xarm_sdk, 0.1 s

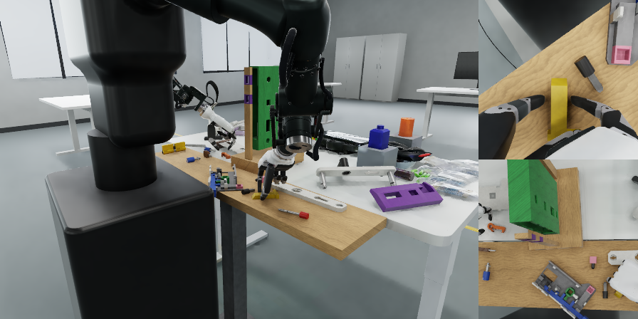R 247 -186 13, -22 13 -97, 48 88 1, 30, tips -3 111 204, -4 161 211, -13 120 143, -34 125 145, -52 130 146. L 394 221 29, -13 -23 -97, 86 -50 0, 33, tips 11 109 207, 12 162 211, 20 120 144, 41 126 145, 59 131 145. Camera -231 -769 348, 55 78 -30, 81 -58 -1
right.set_servo_cartesian([247.1, -185.8, 12.8, 179.5, -15.0, 151.2])
right.set_gripper_position(240)
right.move_thumb(-2.8, 110.8, 204.2)
right.move_index(-4.0, 161.0, 210.5)
right.move_middle(-12.7, 120.2, 143.3)
right.move_ring(-33.8, 124.7, 144.7)
right.move_little(-51.8, 130.4, 146.1)
left.set_servo_cartesian([393.8, 221.0, 28.7, 179.9, 15.1, 59.8])
left.set_gripper_position(263)
left.move_thumb(10.6, 108.6, 206.6)
left.move_index(12.3, 161.6, 211.5)
left.move_middle(20.2, 119.7, 144.0)
left.move_ring(40.6, 125.6, 145.0)
left.move_little(58.5, 130.8, 145.5)

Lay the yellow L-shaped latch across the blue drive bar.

right.set_servo_cartesian([247.1, -185.6, 12.9, 179.6, -15.0, 151.2])
right.set_gripper_position(257)
right.move_thumb(-2.9, 111.1, 204.1)
right.move_index(-4.0, 160.7, 210.4)
left.set_servo_cartesian([393.8, 221.1, 28.7, 179.9, 15.1, 59.7])
left.set_gripper_position(306)
left.move_thumb(10.6, 109.4, 206.4)
left.move_index(12.2, 160.9, 211.2)
